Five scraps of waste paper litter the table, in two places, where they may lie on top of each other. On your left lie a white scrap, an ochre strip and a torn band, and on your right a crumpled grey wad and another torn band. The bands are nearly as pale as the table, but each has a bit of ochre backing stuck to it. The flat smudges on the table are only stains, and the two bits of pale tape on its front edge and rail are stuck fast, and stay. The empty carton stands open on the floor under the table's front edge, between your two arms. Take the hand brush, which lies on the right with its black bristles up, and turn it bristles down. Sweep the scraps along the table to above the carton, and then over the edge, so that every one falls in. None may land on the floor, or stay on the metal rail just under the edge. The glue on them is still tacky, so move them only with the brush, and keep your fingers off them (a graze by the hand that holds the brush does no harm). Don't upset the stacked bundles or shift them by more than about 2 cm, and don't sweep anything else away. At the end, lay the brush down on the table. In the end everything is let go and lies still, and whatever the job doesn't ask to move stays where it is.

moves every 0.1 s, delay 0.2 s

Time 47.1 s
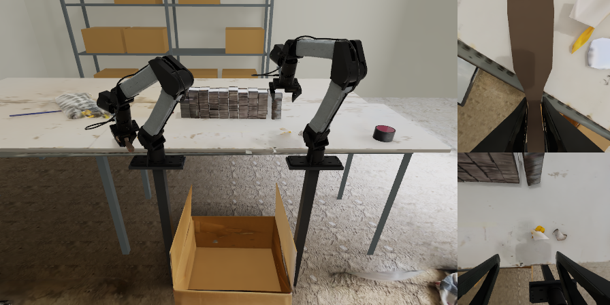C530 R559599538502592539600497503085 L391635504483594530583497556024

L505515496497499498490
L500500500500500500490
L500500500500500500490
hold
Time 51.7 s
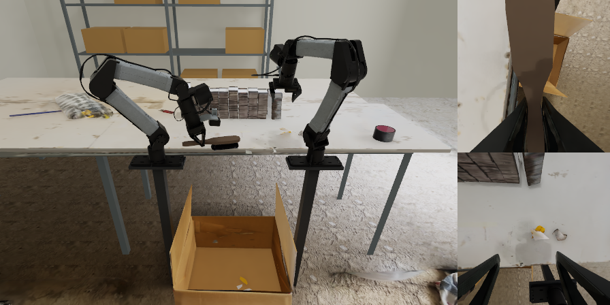C530 R559599538501592539600497503085 L475623493533594504524496403024

L498472528501506501490
L500482514500506501490
L501488505501506500490
L502494500501504500490
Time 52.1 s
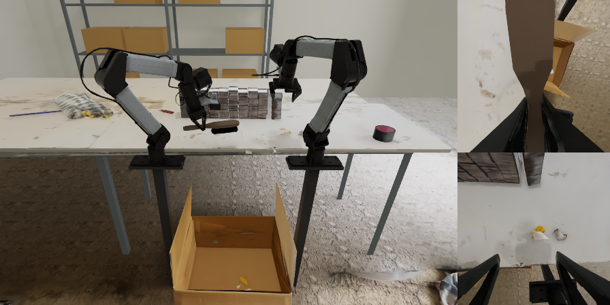C530 R559599538501592539600497503085 L474614504531595505525496403024

L502494501
L503494502
L503494503
L503494503
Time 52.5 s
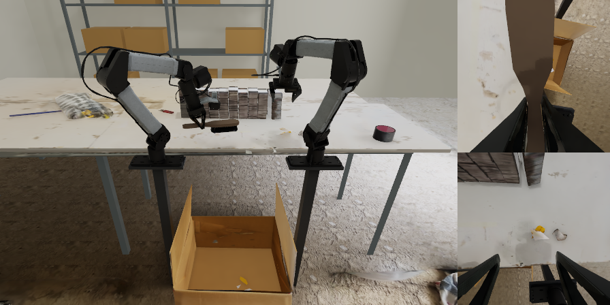C530 R559599538501592539600497503085 L474614504530595503522496403024

L503495503
L502498501
hold
hold
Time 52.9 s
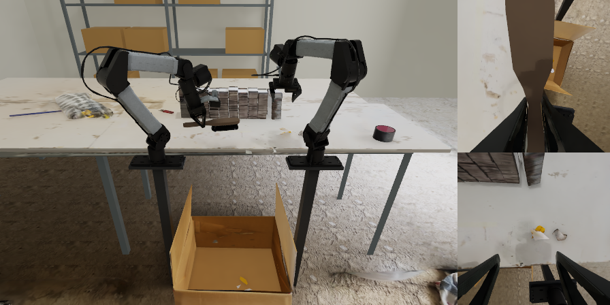C530 R559599538501592539600497503085 L475613504531595504522497402024

hold
L506501506500495500490
L512503512499489500490
L523505521500481500490
L531505529501474500490
L536504535502469500490
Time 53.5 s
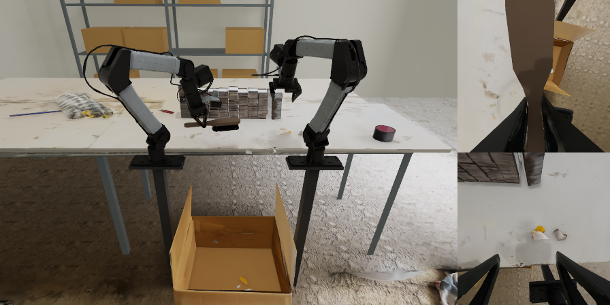C530 R559599538501592539600497503085 L477614506529596503528495404024

L537504538503465499490
L536504539504464499490
L535504538504463499490
L534504539504463500490
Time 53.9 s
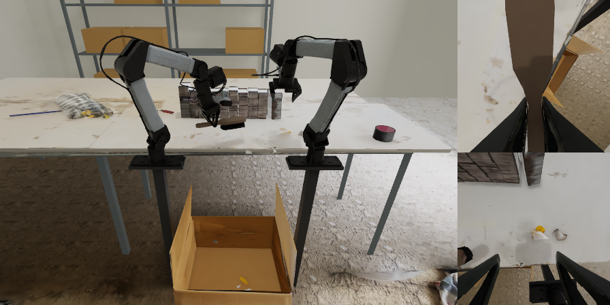C530 R559599538501592539600497503085 L488617515525596509553494416024

L534505539504463500490
L532509538503463501490
L531513537503463501490
L522523530503469501490
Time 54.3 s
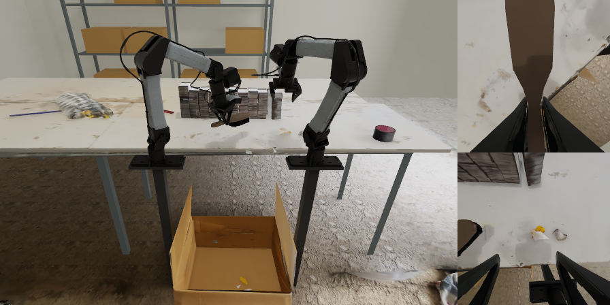C530 R559599538501592539600497503085 L502620527519597517580495441024

L514532523504475502490
L504534514504484502490
L500532510504490502490
L497525507504494501490
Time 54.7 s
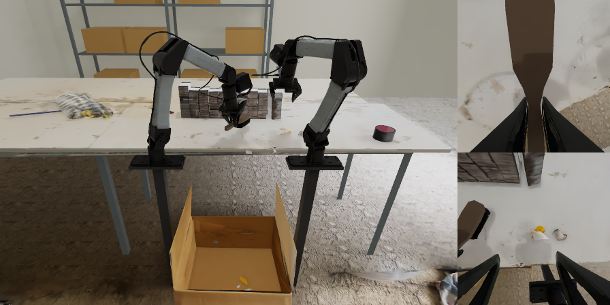C530 R559599538501592539600497503085 L508627532514597520591495458024

L494521506504496502490
L494515505504497503490
L493511505504497503490
L492509504503497504490
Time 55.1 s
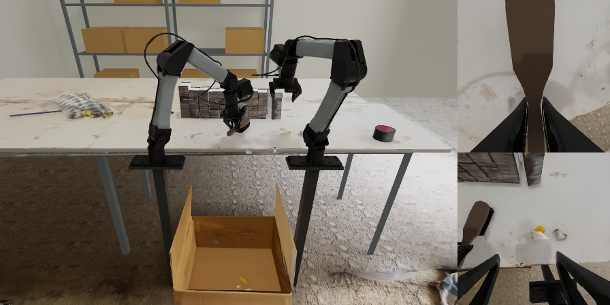C530 R559599538501592539600497503085 L509632533516596521592494461024

L491509503503497505490
L490509502503498505490
L490509502503498505490
L491509502502498504490
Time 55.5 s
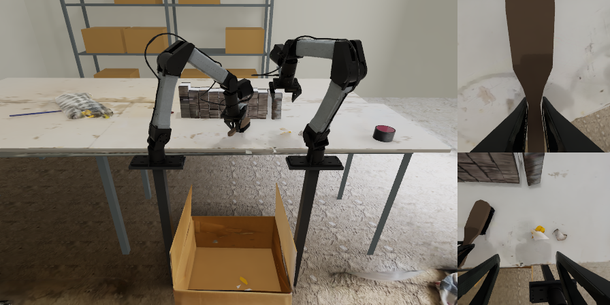C530 R559599538501592539600497503085 L509632534516596523592494462024

L494506501501499503490
L496504500
L497503499
L497502498
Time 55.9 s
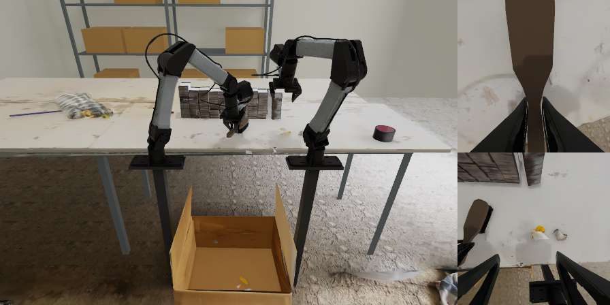C530 R559599538501592539600497503085 L508634535513596525593497463024

L497502498
L498502497
L498502498
L498502497
L498502498
L498502498
L499501498
L499501498
L499501498
L499501498
L499501498
L499501498
L499501498
L499501498
L499501498499500501537
L499501498499500501537
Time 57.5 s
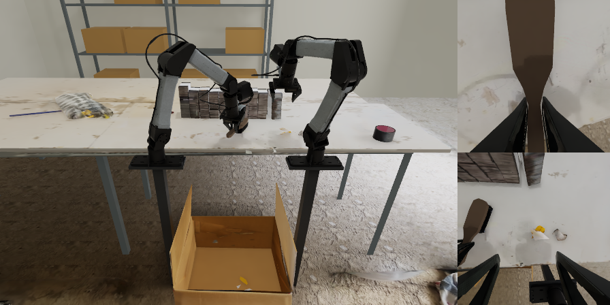C530 R559599538501592539600497503085 L508634535513596526593498463024

L499501499500500500530
L503497502
L505495504502500497500
L507493505503500497500
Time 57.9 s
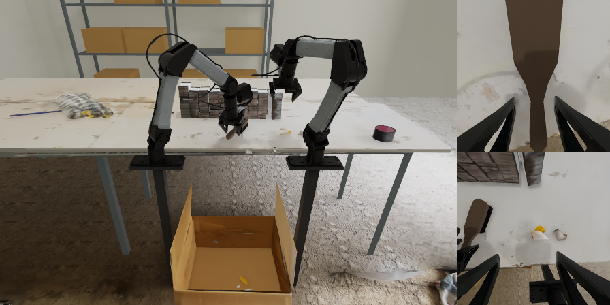C530 R559599538501592539600497503085 L506636533509597522593500463060

L506493505502500497500
L504480501502500497500
L503467497502500497500
L495444492503499497500
L487426488503499497500
L464428491503497498500
